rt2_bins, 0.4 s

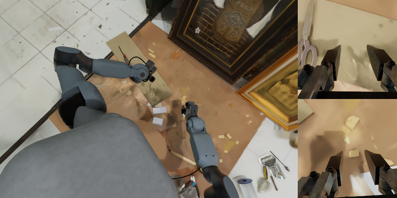R 486 95 57, 34 46 -82, 80 -60 -1, 34. L 382 394 133, 35 12 -93, 31 -95 0, 38. Camera 108 11 1199, 15 23 -96, 84 -55 0

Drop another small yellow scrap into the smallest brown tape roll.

0 130 133 116 129 128 129 175 128 128 128 128 128 128 157
